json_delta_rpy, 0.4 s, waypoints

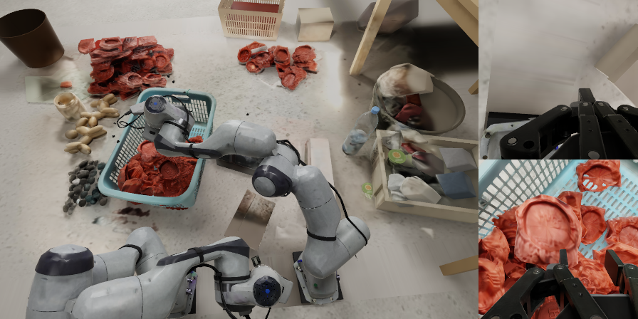R 567 336 307, 35 25 -90, 44 -89 -8, 45. L -38 -50 210, 26 -2 -97, 94 25 25, 0. Camera -189 11 1248, 53 -2 -85, -8 -100 -3

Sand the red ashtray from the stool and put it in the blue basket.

{"right": {"position": {"x": -3.3, "y": -3.0, "z": 2.5}, "rotation": {"roll": 0.5, "pitch": 0.0, "yaw": -0.4}, "grip": 0.50}, "left": {"rotation": {"roll": 0.0, "pitch": -0.1, "yaw": 0.0}}}
